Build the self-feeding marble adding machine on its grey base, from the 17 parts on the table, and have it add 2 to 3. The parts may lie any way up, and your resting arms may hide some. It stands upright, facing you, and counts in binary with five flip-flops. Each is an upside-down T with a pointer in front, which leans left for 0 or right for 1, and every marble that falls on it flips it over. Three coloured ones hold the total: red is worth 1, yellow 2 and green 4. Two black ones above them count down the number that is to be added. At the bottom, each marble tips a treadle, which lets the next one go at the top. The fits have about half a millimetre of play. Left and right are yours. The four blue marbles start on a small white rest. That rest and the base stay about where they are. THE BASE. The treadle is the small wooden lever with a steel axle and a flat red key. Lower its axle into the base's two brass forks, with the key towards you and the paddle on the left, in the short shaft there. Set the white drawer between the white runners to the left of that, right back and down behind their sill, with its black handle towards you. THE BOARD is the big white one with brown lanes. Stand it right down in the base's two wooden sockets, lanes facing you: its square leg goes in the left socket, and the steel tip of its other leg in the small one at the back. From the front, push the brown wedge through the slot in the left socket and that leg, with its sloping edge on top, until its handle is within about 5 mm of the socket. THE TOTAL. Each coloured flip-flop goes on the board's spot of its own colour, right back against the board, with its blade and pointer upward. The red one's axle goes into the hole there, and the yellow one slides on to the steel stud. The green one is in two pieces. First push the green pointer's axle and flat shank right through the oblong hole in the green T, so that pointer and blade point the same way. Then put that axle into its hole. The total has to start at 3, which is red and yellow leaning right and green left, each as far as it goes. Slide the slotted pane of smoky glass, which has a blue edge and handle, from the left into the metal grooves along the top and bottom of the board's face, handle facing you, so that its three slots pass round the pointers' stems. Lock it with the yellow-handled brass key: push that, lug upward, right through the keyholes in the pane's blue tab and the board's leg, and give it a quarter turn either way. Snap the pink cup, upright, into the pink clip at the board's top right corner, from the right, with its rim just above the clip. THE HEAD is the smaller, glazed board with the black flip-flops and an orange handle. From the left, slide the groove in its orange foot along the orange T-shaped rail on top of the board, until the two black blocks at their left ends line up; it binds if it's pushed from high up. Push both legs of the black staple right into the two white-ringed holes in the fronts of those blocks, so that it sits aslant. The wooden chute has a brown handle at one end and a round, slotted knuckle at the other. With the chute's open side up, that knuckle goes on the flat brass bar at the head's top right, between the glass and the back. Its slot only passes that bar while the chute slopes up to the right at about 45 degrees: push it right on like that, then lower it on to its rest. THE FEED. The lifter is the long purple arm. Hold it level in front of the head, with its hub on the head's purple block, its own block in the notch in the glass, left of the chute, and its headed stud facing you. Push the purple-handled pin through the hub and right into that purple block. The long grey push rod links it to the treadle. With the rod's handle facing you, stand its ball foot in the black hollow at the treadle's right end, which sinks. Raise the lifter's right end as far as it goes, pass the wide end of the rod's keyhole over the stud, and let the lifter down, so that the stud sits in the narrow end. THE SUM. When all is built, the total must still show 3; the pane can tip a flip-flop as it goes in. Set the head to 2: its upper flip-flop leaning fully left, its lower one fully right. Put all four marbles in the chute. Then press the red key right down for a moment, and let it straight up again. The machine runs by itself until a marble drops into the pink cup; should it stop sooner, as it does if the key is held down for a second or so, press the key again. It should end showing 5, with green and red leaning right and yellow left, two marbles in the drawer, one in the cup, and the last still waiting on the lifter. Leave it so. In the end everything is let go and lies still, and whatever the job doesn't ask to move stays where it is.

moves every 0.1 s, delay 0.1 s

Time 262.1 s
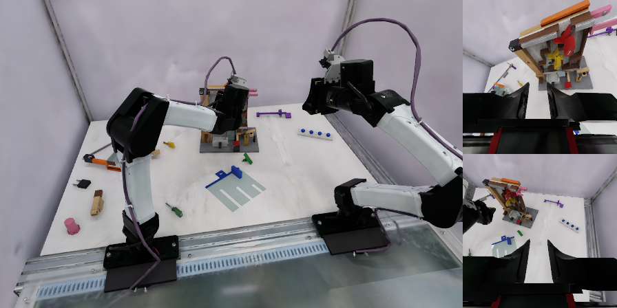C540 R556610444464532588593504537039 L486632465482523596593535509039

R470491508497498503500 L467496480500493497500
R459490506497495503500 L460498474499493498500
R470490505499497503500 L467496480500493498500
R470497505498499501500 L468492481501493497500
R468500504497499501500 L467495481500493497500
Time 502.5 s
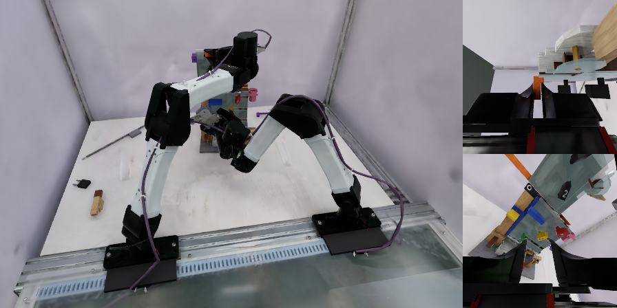C540 R489639470477480595571430502054 L478586486449499586501600502012

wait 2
L499500502
L499500505498500500490
L499500508
L499501508497500500490
L499504506
L499505503
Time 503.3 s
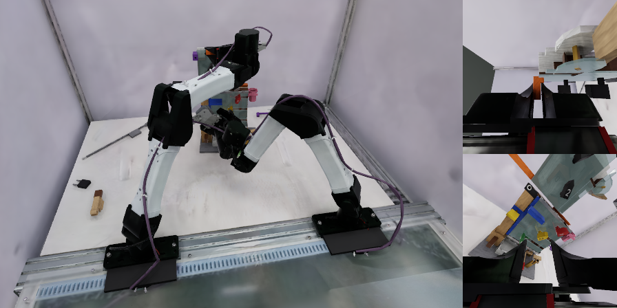C540 R489639470477480595571430502054 L479585488449501586501600500012

L498505502
L498504502
L498503502
L498503502
L498502502
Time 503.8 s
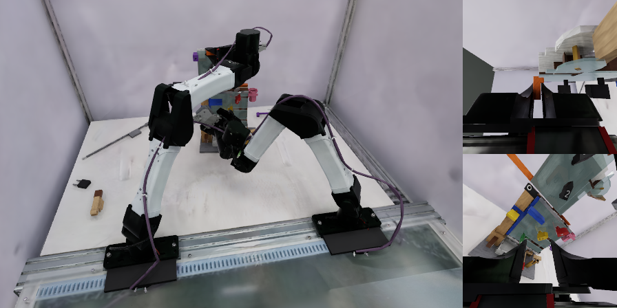C540 R489639470477480595571430502054 L479585488448501586501600499012

L498502502
L499502502
L500502501
hold
hold
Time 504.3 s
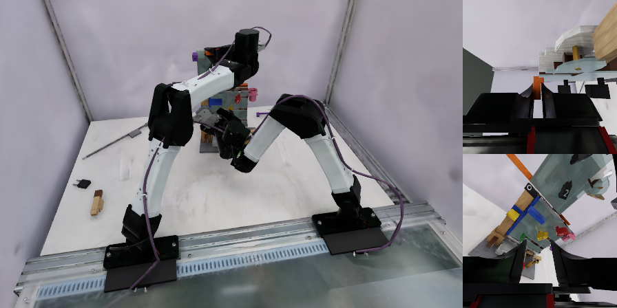C540 R489639470477480595571430502054 L478586488449502586502600499012

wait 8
L503500499
L506500499
L508500499
L509500499
L509500500
L510500500
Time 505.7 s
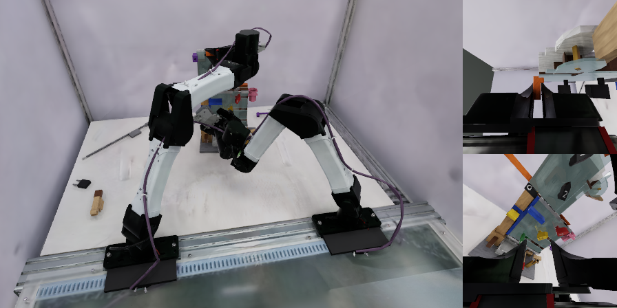C540 R489639470477480595571430502054 L478586488448502585502600499012

L512500500
L514500500
L513500500
L512500500
L512501500500503499490
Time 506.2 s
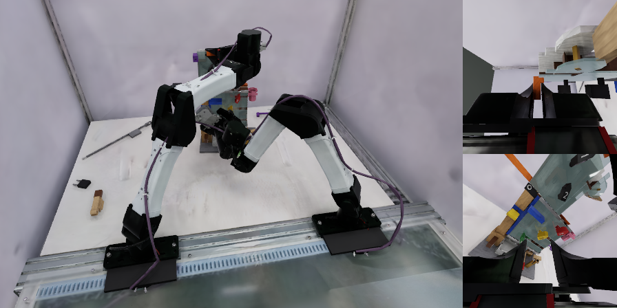C540 R489639470477480595571430502054 L479586488446501584501600499012

L512501500500503499490
L512501500500503499490
L511501500500503499490
L508501500
L507501501
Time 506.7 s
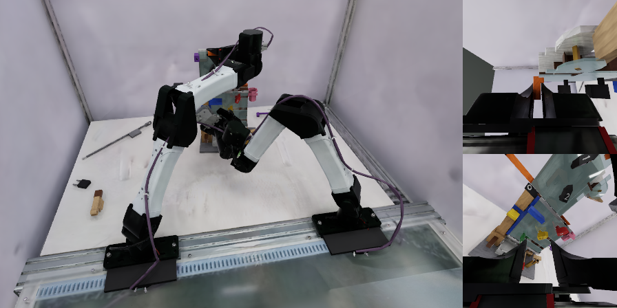C540 R489639470477480595571430502054 L480586488446502584501600498012

L507501501501503499490
L506501501501503499490
L505501501
L505502501
L505502501
L505501501
L493493500503503497490
L482485499505504496490
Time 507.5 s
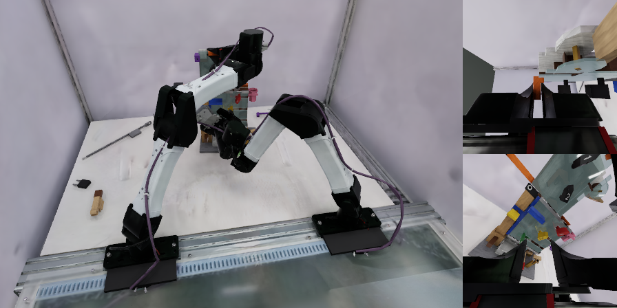C540 R489639470477480595571430502054 L480586488446502584501600498012

L478485499505504497490
L475484500504503498490
L473486501501501498490
L471487501
L470488499499499499490
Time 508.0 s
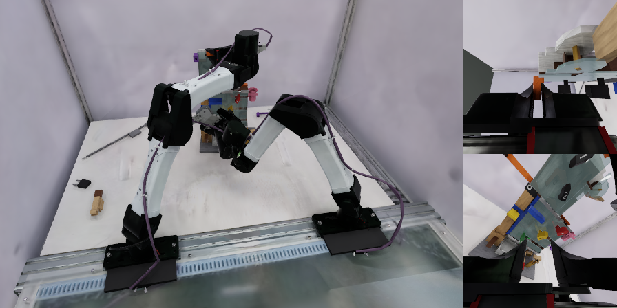C540 R489639470477480595571430502054 L479586489451501587502600500012

L471489498
L470490499498497500490
L470491498498495500490
L469493499498494501490
L468495500497493502490
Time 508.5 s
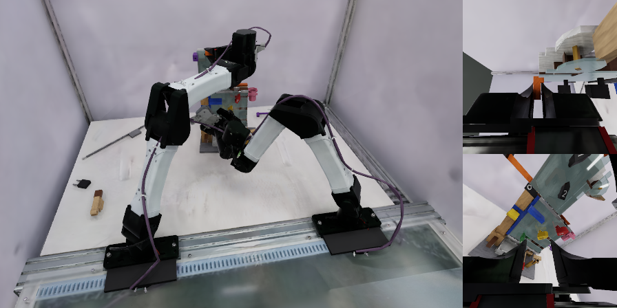C540 R489639470477480595571430502054 L478586489454503589503600499012

L468495501497493502490
L468495500497493502490
L468495500497493502490
L468495499497492502490
L468495499497492502490
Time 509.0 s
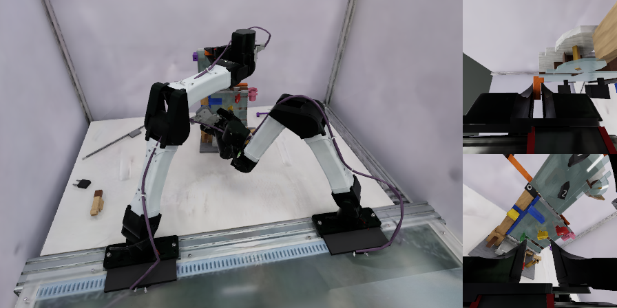C540 R489639470477480595571430502054 L478586490454503589503600499012

L468495499498492502490
L470495498498492502490
L473496497498492502490
L476496496498492503490
L478496495498492503490
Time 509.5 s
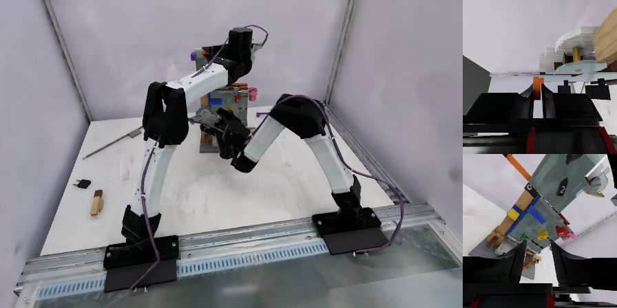C540 R489639470477480595571430502054 L476586491455504589504600498012

L482496495498493503490
L486496494499494503490
L492496494499495503490
L498496494499497502490
L506496495
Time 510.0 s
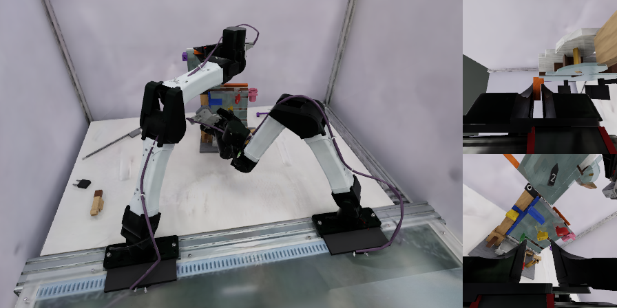C540 R489639470477480595571430502054 L468586491447505585503600497012

L510495496500503501490
L509496497
L507496498
L506496498
L505497499
